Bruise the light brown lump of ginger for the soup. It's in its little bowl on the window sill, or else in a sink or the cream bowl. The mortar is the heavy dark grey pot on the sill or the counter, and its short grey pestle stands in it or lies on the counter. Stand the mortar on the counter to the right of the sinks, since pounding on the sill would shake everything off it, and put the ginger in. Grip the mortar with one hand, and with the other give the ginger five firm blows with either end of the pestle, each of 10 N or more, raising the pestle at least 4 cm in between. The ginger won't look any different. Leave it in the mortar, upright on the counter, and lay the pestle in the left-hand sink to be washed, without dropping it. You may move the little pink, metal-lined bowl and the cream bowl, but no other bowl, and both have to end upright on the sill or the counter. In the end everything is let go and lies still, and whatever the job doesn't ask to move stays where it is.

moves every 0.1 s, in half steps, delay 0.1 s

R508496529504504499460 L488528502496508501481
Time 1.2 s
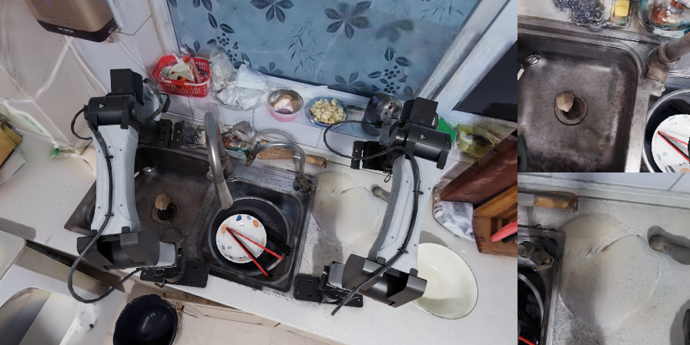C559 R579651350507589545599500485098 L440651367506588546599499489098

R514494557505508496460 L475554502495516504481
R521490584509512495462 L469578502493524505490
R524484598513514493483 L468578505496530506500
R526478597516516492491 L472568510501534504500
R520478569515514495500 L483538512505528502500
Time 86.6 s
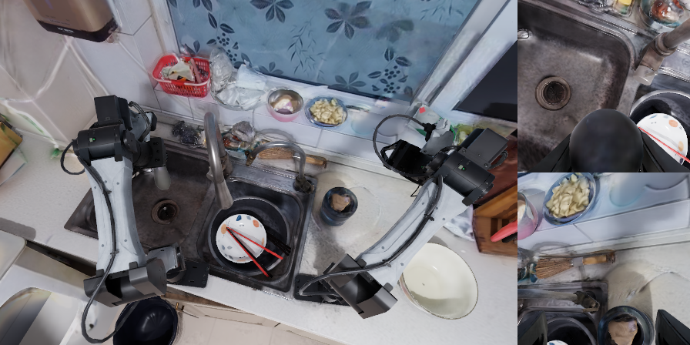C559 R587639348490565575590539479065 L438655354509587549599486506037

L443552520471486514490
L444564522469486513490
L446570521470486511490
L447580519467486509490
L453588517467486508490
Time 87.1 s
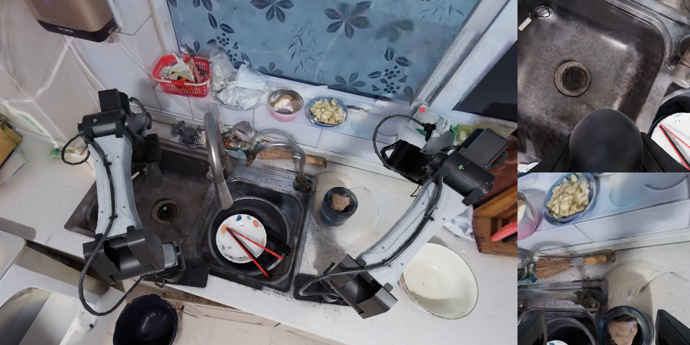C559 R587639348490565575590539479065 L429665360501594535599493515037

L458592515468486505490
L462592511472486504490
L465592508473486501490
L467594508475486500490
L470596506475486500490
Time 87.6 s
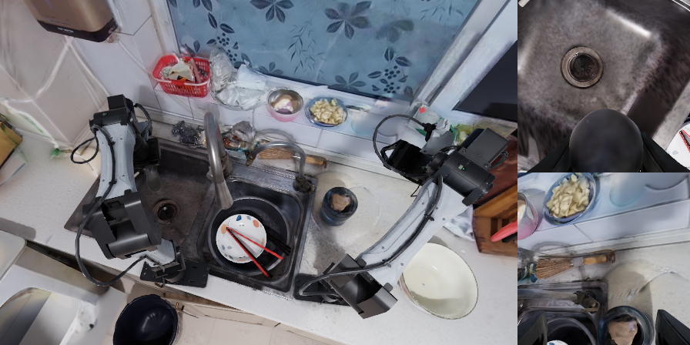C559 R587639348490565575590539479065 L423682366499598521598496521037

L480568497479488501490
L480568497479488501490
L480572497478488499490
L478592497473486497490
L478606493469486496490
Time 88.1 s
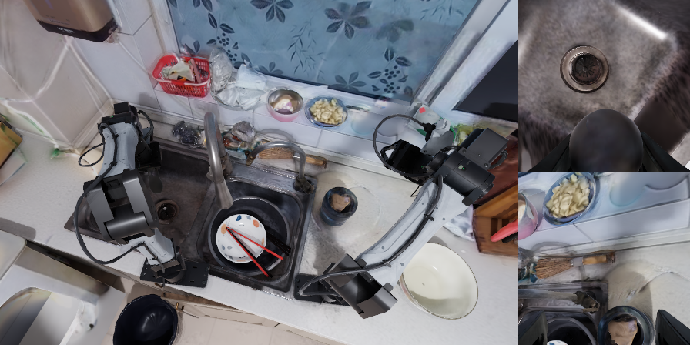C559 R587639348490565575590539479065 L420695370499599515597497526037

L480604492471486497490
L480598492474488499490
L484568484478490499490
L487570481477490500490
L488578479476492498490
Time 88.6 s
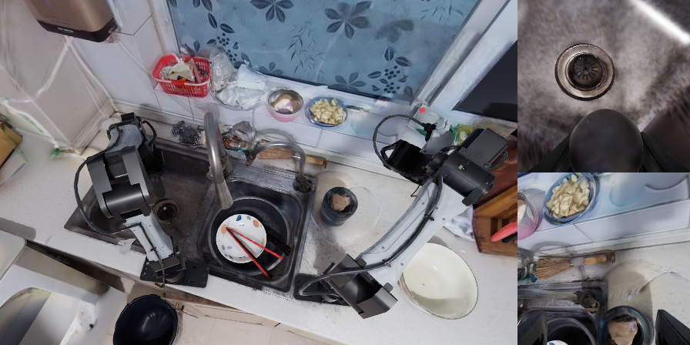C559 R587639348490565575590539479065 L416712374501600506595497531037

L490596478471492497490
L493608473471492497490
L494606470473492497490
L496602470474494499490
L496600472476494498490
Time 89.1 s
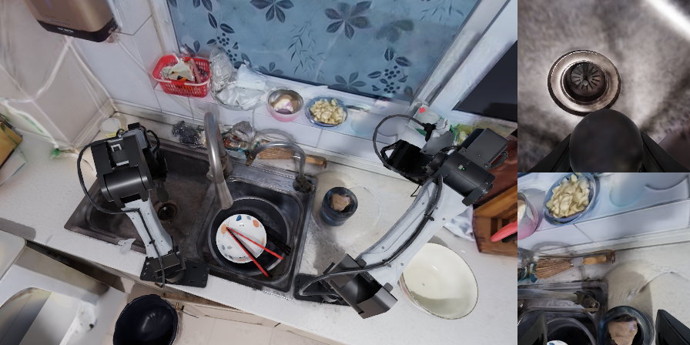C559 R587639348490565575590539479065 L415729377503600500594497533037

L498602469476494498490
L499602466476496498490
L500574464478496499490
L501574461478496499490
L501578461478496499490
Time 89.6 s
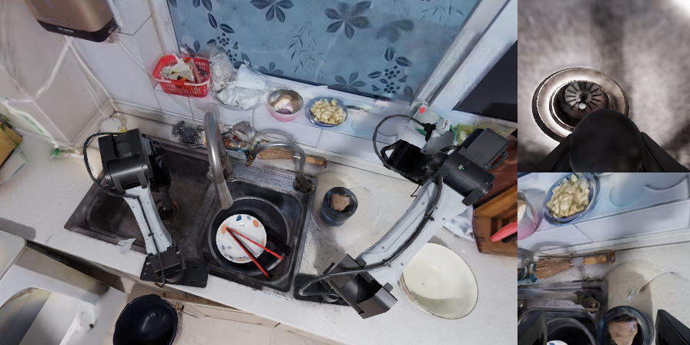C559 R587639348490565575590539479065 L414746378504600497594497533037

L501574460476496498490
L503570454476496498490
L501556460478496499490
L499548468484496502490
L499550466483496500490
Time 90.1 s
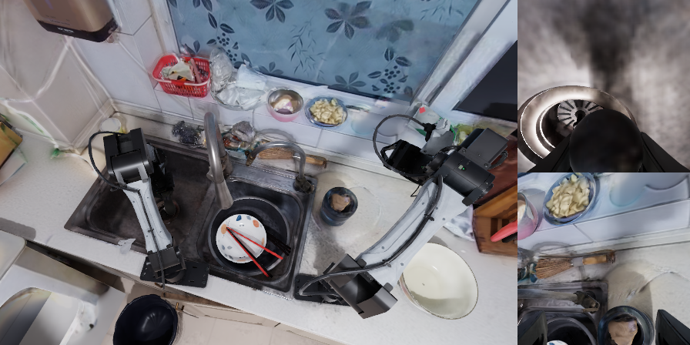C559 R587639348490565575590539479065 L414758378505600495594497534037

L501550461481496500490
L501548460480496498490
L501534461480496498490
L502530459478496499490
L502530459481496500490
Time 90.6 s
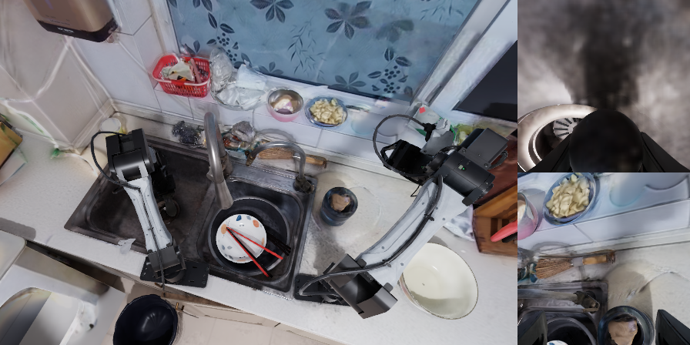C559 R587639348490565575590539479065 L414762378505600495594497534037

L502528457481496500490
L502528459481496500526
L502528459481496500526
L504526458481498500523
L504510465485498499500
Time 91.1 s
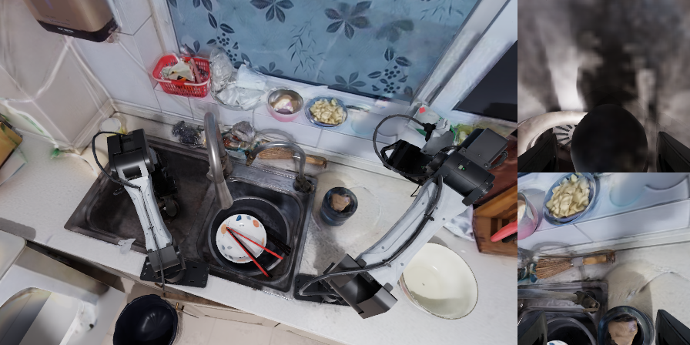C559 R587639348490565575590539479065 L414766377505600492594498535060

L502498476489500500500
L505498479491500499500
L507472483493500498500
L507448489
L505420496
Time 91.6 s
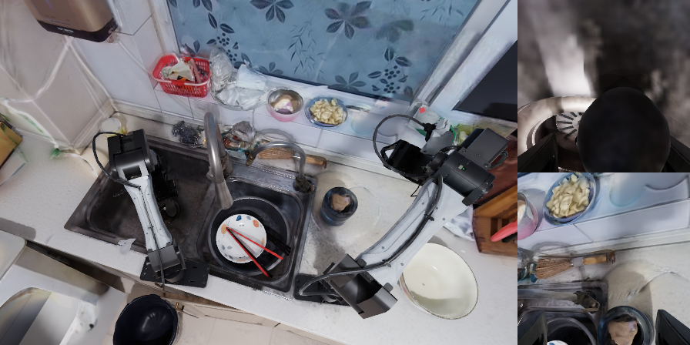C559 R587639348490565575590539479065 L414766373505599486594501535061

L499394509
L496370518511502502500
L495360517514502504500
L500352511516502503500
L501348504514502504500
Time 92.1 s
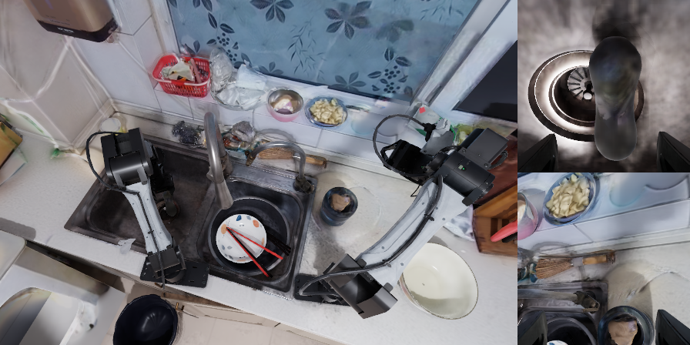C559 R587639348490565575590539479065 L414749373504599488593501536061

L504348499514502504500
L504348499514502504500
L503366503514502504500
L501382508516502503500
L500420506511502502500
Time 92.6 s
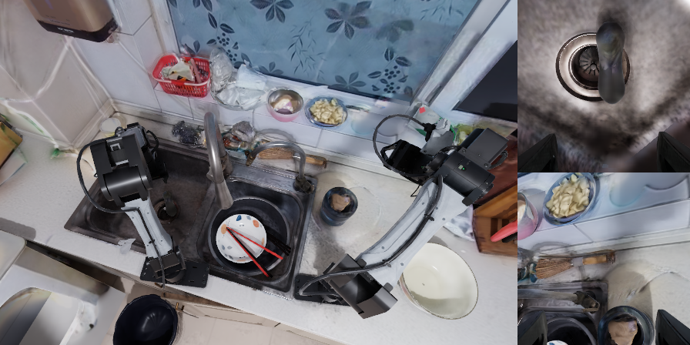C559 R587639348490565575590539479065 L414725373502600494593501536061

L502448506509502501500
L501466508509502501500
L498470513511502502500
L497470516511502502500
L498470518511502502500
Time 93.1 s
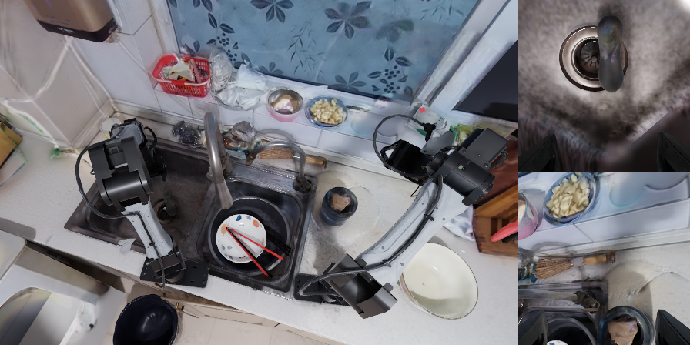C559 R587639348490565575590539479065 L414720372502600493593501536061

L497472516511502502500
L499476515511502502500
L500486511507500502500
L500498506
L499504504
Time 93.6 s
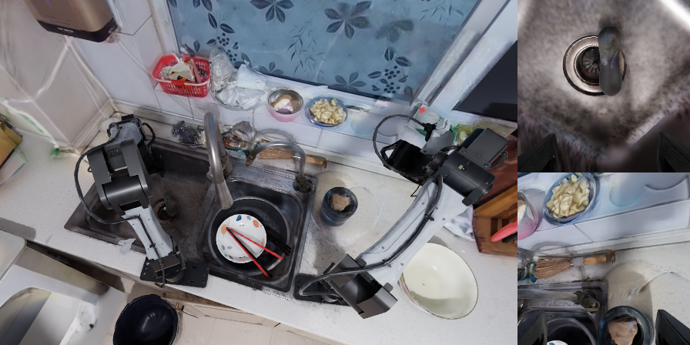C559 R587639348490565575590539479065 L414716373500600498593501536061

L501506504
L501504504
L501504502
L501504502
L501504502
L501504502
L500504500
L502504499
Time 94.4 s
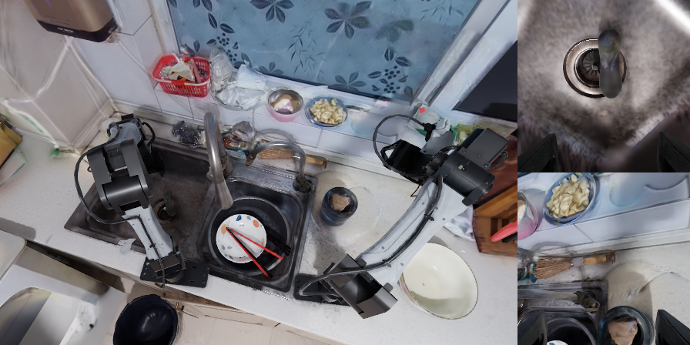C559 R587639348490565575590539479065 L413716374500600499593501536061

L501504497
L501504497
L499504498
L501504497
L501504497
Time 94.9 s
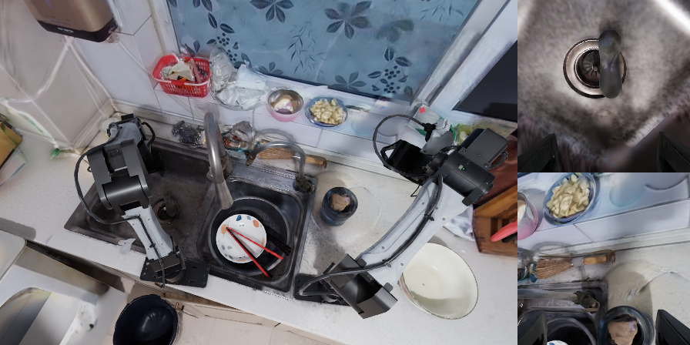C559 R587639348490565575590539479065 L413716374500600499593501536061

L501504497
L501504497
L501504497
L501504497
L501504497
